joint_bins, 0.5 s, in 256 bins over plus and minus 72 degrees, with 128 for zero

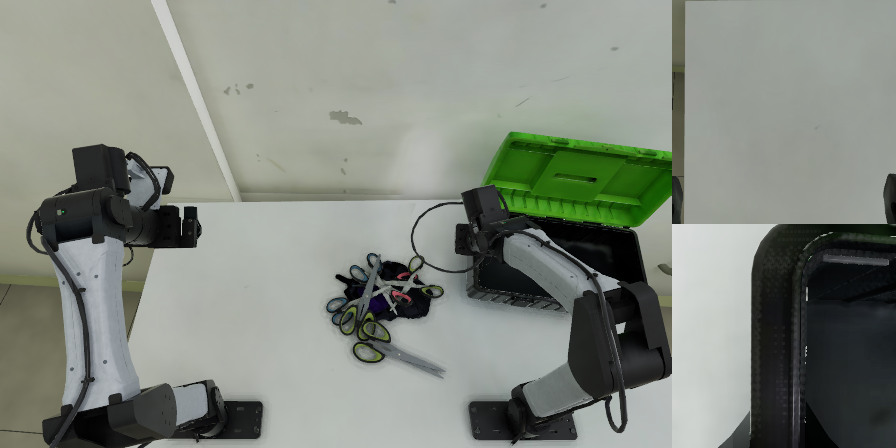R joints 14 92 59 -31 14 17, 369 -257 86, 48 -12 -87, -12 -99 8, 12. L joints 13 77 98 -84 7 11, 274 350 302, 46 -2 -89, -1 -100 2, 98. Camera -98 35 918, 53 3 -85, 1 -100 -3

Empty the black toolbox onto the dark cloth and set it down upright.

129 131 127 132 130 128 0 128 128 128 128 128 128 255
